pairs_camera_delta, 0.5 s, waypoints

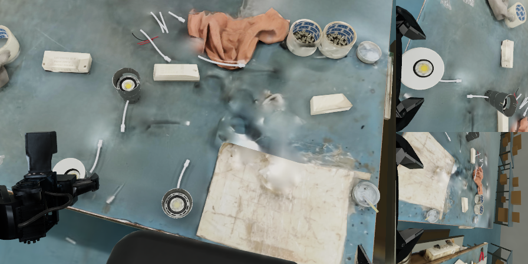R 345 203 637, -6 -55 84, 100 -5 5, 107. L -291 104 791, -3 -14 99, 100 -1 3, 107. Camera 847, 2 -37 -93

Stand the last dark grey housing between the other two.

L: position x=+22 y=-59 z=-31 rotation rx=+0.2 ry=-2.4 rz=-6.4
